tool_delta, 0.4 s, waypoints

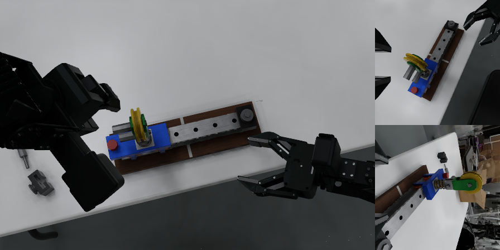R 108 737 146, -88 39 25, 28 3 96, 68. L -123 551 177, 25 94 22, -76 33 -57, 36. Camera 825, 0 96 28, 100 0 0

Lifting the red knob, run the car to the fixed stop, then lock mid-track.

R454497505495497499501 L495506498511500565500
